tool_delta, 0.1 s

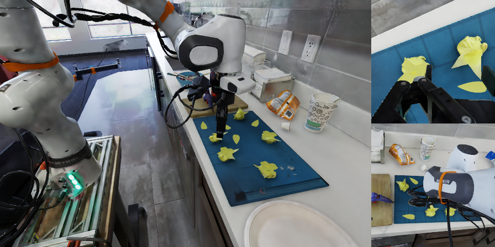R 107 374 517, -1 100 0, 18 0 98, 69. Camera 451, -2 55 83, 100 4 0

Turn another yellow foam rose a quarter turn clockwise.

R508516502499499515499
